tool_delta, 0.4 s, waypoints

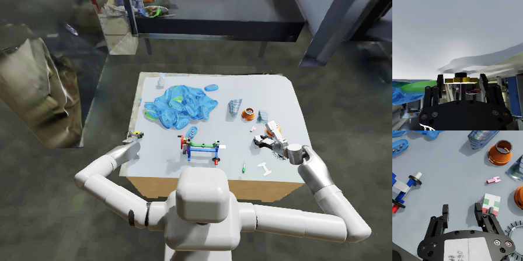R 357 1007 549, -36 65 67, 88 0 47, 40. L -398 1224 700, -10 70 70, -99 -1 -14, 57. Camera 1243, 1 86 51, 100 -1 0

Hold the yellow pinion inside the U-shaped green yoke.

R500500500500500500501 L500499501500500500493
